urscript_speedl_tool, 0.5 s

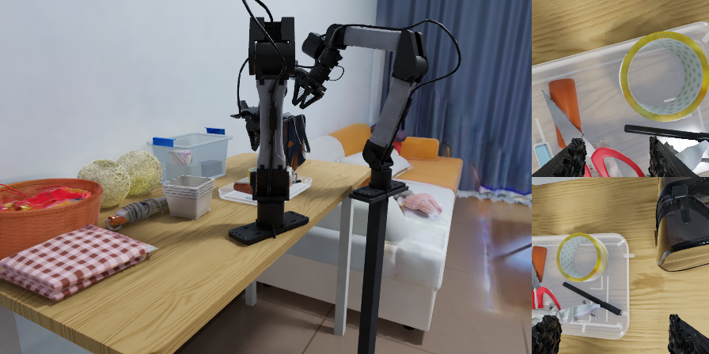R 111 92 1261, -54 84 3, 48 28 83, 60. L -20 205 1114, -22 93 29, 71 -5 70, 37. Camera 349, 0 26 96, 100 0 0

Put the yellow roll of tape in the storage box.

speedl(in_tool([-0.037, 0.057, -0.032, -0.02, 0.03, 0.11]), a=5) # right
rq_move(90) # right
speedl(in_tool([-0.008, 0.004, 0.022, 0.03, -0.03, 0.03]), a=5) # left
rq_move(154) # left
